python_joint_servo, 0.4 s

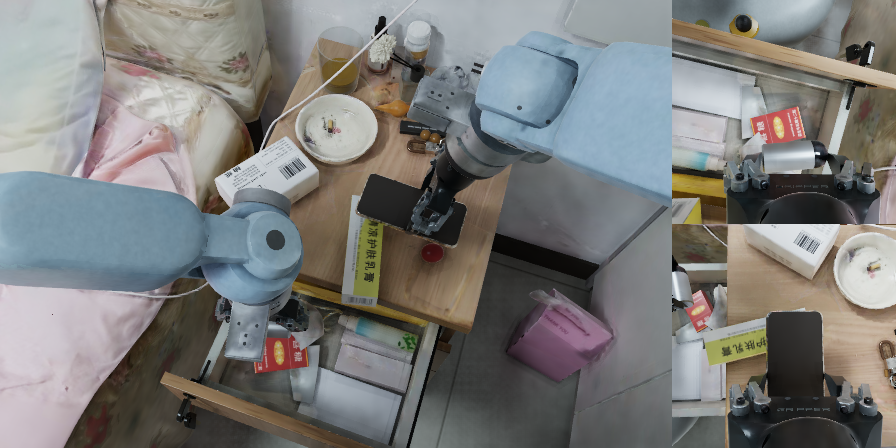R joints -99 -64 54 99 91 -29 -33, 500 -147 95, 12 20 -97, 94 -35 4, 69. L joints 123 68 -83 -113 1 -12 59, 370 63 -13, 7 6 -100, 12 99 6, 76. Camera 120 -25 791, 46 -2 -89, 0 -100 2
right.servo_j([-1.725, -1.110, 0.943, 1.723, 1.596, -0.511, -0.571])
right.gripper.move(0.069)
left.servo_j([2.150, 1.181, -1.441, -1.969, 0.011, -0.205, 1.023])
left.gripper.move(0.076)

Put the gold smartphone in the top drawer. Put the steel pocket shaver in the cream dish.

right.servo_j([-1.558, -1.136, 0.878, 1.924, 1.793, -0.506, -0.411])
right.gripper.move(0.028)
left.servo_j([2.073, 1.133, -1.445, -2.049, 0.111, -0.138, 1.012])
left.gripper.move(0.036)
